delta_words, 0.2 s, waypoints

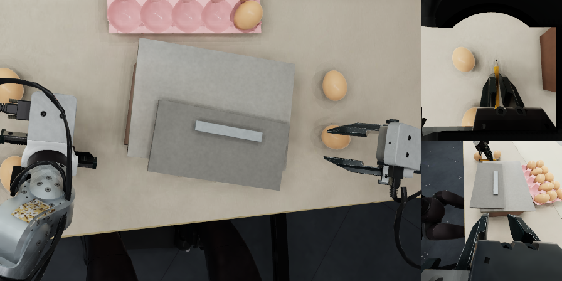R 354 561 -3, -75 65 11, 16 2 99, 33. L -14 667 33, 4 81 59, 99 3 -10, 7. Camera 699, 30 95 1, 95 -30 0

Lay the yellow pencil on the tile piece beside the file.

R right 0 tipaway 0 open 1 L right 41 up 80 near 8 tipaway 2 cw 26 tipright 2 close 7
